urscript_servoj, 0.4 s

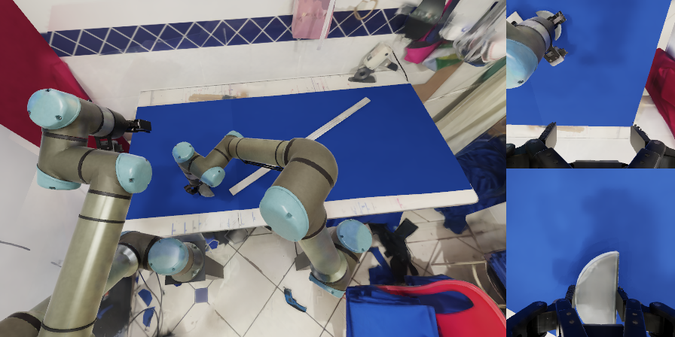R joints 138 -60 95 -123 -89 -163, 307 236 43, -4 -3 -100, 52 -85 0, 50. L joints 73 -128 112 -104 -83 -14, 367 380 435, 50 -1 -87, 1 100 -1, 87. Camera -123 30 1021, 47 -3 -88, -10 -99 -2
servoj([2.4165, -1.0433, 1.6570, -2.1433, -1.5515, -2.8379]) # right
rq_move(110) # right
servoj([1.2743, -2.2289, 1.9538, -1.8116, -1.4495, -0.2496]) # left
rq_move(1) # left

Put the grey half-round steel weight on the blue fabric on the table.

servoj([2.4156, -1.0181, 1.6709, -2.1806, -1.5510, -2.8380]) # right
rq_move(225) # right
